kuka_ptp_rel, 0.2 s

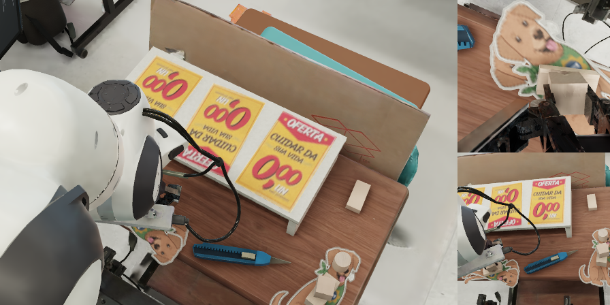R joints -15 19 26 -143 -25 158 5, 445 120 45, -1 0 -100, -44 90 0, 30. Camera 173 -236 962, 43 28 -86, 55 -83 0

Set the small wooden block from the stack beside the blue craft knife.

PTP_REL {A1 -2.21, A2 -0.40, A3 -0.61, A4 0.95, A5 1.90, A6 -0.91, A7 -1.09}
GRIP(0.0)
